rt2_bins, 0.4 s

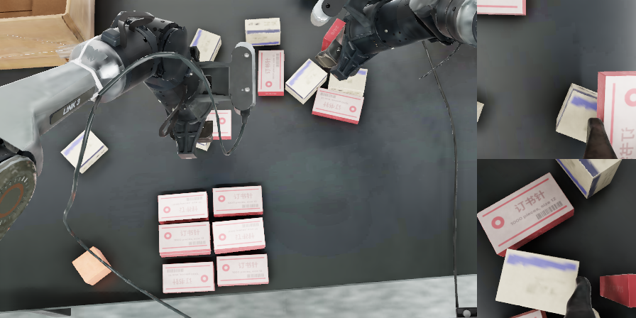R 425 -124 49, 28 44 -85, 82 -58 -3, 55. L 303 66 73, -1 -16 -99, -100 3 0, 38. Camera -3 -1 853, 31 3 -95, -3 -100 -4

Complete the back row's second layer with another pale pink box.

0 128 127 127 128 128 127 128 128 128 128 128 128 128 177
